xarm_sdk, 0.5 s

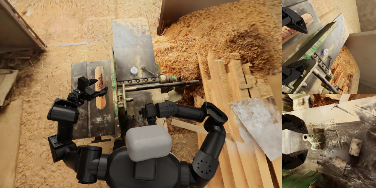R 341 0 64, 25 10 -96, -26 96 3, 47. L 463 292 201, 71 -41 -57, -50 -86 0, 77. Camera 64 24 1174, 34 2 -94, 8 -100 1
right.set_servo_cartesian([341.3, 0.5, 64.4, 178.1, 15.3, -165.3])
right.set_gripper_position(436)
left.set_servo_cartesian([463.4, 291.8, 200.7, 179.7, -55.2, -30.0])
left.set_gripper_position(712)

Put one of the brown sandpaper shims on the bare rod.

right.set_servo_cartesian([278.0, 37.7, 66.9, 178.4, -18.1, -181.6])
right.set_gripper_position(444)
left.set_servo_cartesian([463.4, 291.7, 200.8, 179.6, -55.1, -29.8])
left.set_gripper_position(715)
